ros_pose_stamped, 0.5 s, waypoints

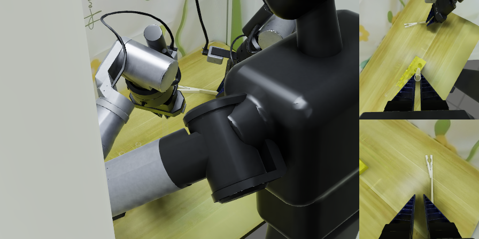R 433 -187 51, 43 34 -83, 66 -75 4, 23. L 328 86 220, 25 -39 -88, -85 -53 0, 14. Camera -439 667 1198, 54 -44 -72, -63 -77 0
right_pose: {position: {x: 0.4330, y: -0.1870, z: 0.0509}, orientation: {x: -0.894, y: -0.345, z: -0.275, w: 0.084}}
right_gripper: {position: 0.0231}
left_pose: {position: {x: 0.3281, y: 0.0855, z: 0.2202}, orientation: {x: 0.850, y: -0.469, z: 0.212, w: 0.115}}
left_gripper: {position: 0.0135}

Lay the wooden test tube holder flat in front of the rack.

right_pose: {position: {x: 0.4556, y: -0.2150, z: 0.0409}, orientation: {x: -0.909, y: -0.325, z: -0.252, w: 0.062}}
right_gripper: {position: 0.0225}
left_pose: {position: {x: 0.3323, y: 0.0701, z: 0.2189}, orientation: {x: 0.850, y: -0.468, z: 0.212, w: 0.117}}
left_gripper: {position: 0.0000}
